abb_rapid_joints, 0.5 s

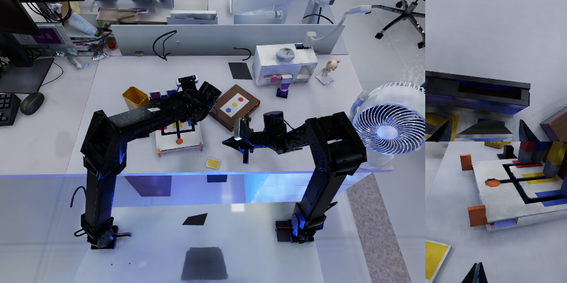R joints 11 103 36 23 -62 -43, 296 -84 54, 12 93 -34, 99 -13 1, 0. L joints -43 118 93 -32 -40 -46, 435 40 102, 70 18 -69, 25 -97 0, 51. Camera -121 -16 832, 48 -2 -88, -3 -100 1
T_ROB_R: MoveAbsJ [11.1,102.7,36.0,22.9,-62.4,-43.2], vmax, fine, tool0;
T_ROB_R: g_MoveTo 0.0;
T_ROB_L: MoveAbsJ [-43.2,118.4,92.8,-32.2,-39.9,-46.0], vmax, fine, tool0;
T_ROB_L: g_MoveTo 50.5;

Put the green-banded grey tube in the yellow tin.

T_ROB_L: MoveAbsJ [-43.2,118.9,92.9,-31.9,-39.3,-46.0], vmax, fine, tool0;
T_ROB_L: g_MoveTo 49.5;
